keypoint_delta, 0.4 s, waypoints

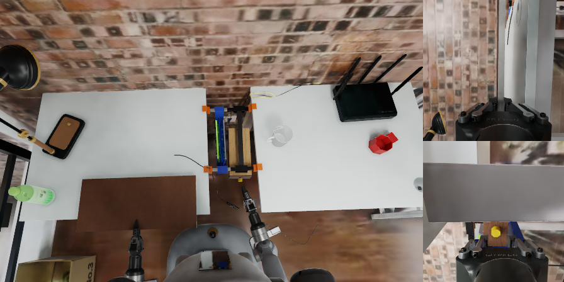R 152 1238 166, -31 0 95, 1 100 0, 35. L -299 1094 11, -4 1 100, 0 100 -1, 12. Camera 1148, 0 95 31, 100 0 0

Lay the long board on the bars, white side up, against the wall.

R500500500500505500499496500 L509389601537507495526532499
